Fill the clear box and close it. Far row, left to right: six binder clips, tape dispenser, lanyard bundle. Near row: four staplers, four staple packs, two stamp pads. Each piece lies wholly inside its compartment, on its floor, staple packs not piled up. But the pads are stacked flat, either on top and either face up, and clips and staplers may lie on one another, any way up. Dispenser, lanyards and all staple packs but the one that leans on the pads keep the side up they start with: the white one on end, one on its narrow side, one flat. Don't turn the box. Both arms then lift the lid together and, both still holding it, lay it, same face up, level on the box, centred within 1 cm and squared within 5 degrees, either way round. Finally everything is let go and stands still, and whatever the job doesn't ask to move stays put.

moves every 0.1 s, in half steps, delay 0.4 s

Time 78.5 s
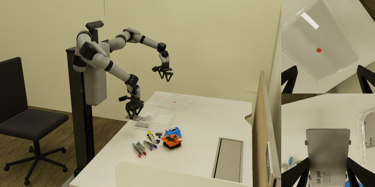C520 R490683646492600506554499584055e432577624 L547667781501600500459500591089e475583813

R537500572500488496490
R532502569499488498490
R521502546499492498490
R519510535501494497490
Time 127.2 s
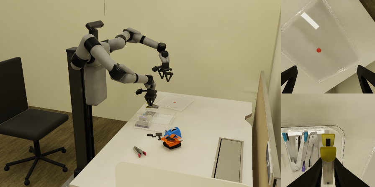C520 R518698726502597522533478592017e466613650 L547667781501600500459500591089e475583813

R498516501
R497512503
R499506503
R498508501
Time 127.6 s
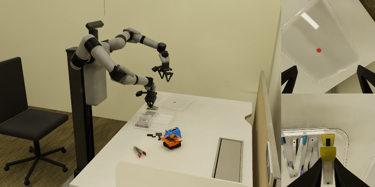C520 R519701726502597522532478592017e466615651 L547667781501600500459500591089e475583813

R500510500
R500512500
R498508501
R498504501
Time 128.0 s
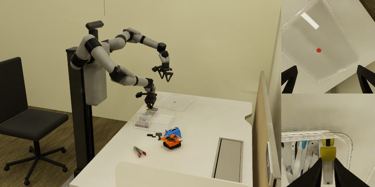C520 R518703726502597523532478592017e466616652 L547667781501600500459500591089e475583813

hold
hold
hold
R498500501498500501514
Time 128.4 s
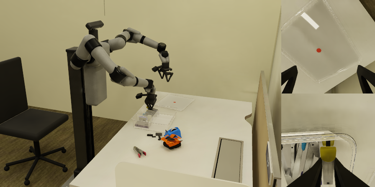C520 R519705726502597523532478592017e466617653 L547667781501600500459500591089e475583813

R498500501500500500506
hold
hold
hold
hold
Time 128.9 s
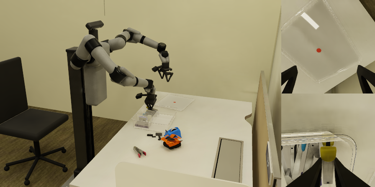C520 R518705726502597523532478592022e466617653 L547667781501600500459500591089e475583813

hold
R499484498
R500466500
R502442499
R503430497
R505430492498504501500
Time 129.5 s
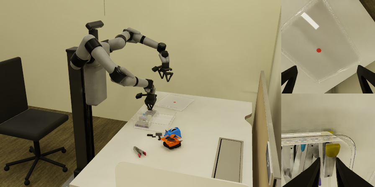C520 R518704727502597523532478592023e466616653 L547667781501600500459500591089e475583813

R505438485498506501500
R503454473496506501529
R500464464496506500529
R498478449496508500517
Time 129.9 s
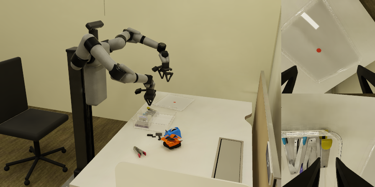C520 R517694727501597523531478593023e466611650 L547667781501600500459500591089e475583813

R494486438496508501500
R493496424494510502500
R491496422496510501500
R488496428496510501500
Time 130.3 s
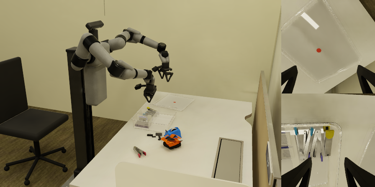C520 R516686722502598521533480592051e464605644 L547667781501600500459500591089e475583813

R486498428496508501500
R486498426498508501500
R488496428498508501500
R488498426496508501500
